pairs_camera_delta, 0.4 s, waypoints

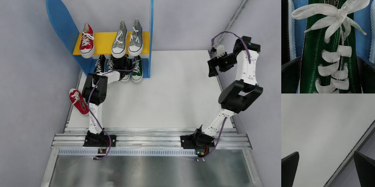R 478 -141 819, -20 8 98, 87 -45 22, 85. L -132 -213 1035, -3 -52 86, 100 -4 1, 83. Camera 859, -3 -47 -88

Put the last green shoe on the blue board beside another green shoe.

R: position x=+0 y=+0 z=+0 grip=+1 | L: position x=+5 y=+11 z=+17 rotation rx=-3.3 ry=+1.0 rz=+0.9 grip=-41
